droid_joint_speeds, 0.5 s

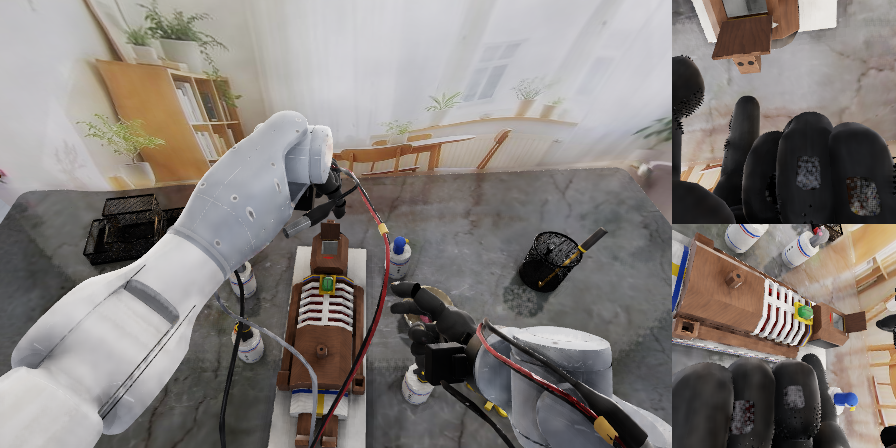R joints -100 -48 70 -135 82 45 -56, 373 -96 213, 67 74 -1, -15 14 98, 59, tips -35 -113 220, -17 -182 209, -6 -114 116, 1 -118 100, 4 -112 83. L joints 32 -93 -48 -44 58 20 -49, 616 -17 159, -29 -51 -81, 84 28 -47, 30, tips -16 148 195, -7 178 188, -14 134 98, -5 130 90, 3 129 80. Camera 98 -12 714, 66 -1 -75, -1 -100 0

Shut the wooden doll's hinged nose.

[0.00, 0.00, 0.00, 0.00, 0.00, 0.00, 0.00, 0.37, -0.002, 0.001, 0.000, 0.000, 0.000, 0.000, 0.000, 0.000, 0.000, 0.000, 0.000, 0.000, 0.000, 0.000, 0.000, 0.12, 0.03, 0.02, -0.08, 0.01, 0.02, 0.06, 0.65, 0.000, 0.000, 0.000, 0.000, 0.000, 0.000, 0.000, 0.000, 0.000, 0.000, 0.000, 0.000, 0.000, 0.000, 0.000]
